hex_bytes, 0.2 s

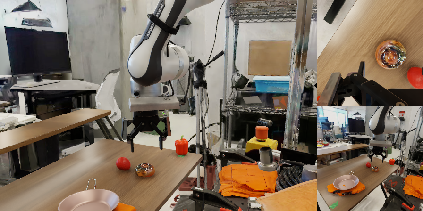R -37 318 844, 1 100 -1, -97 1 -23, 87. Camera 398, 0 20 98, 100 0 0

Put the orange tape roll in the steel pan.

7F68038067F07F680B06C
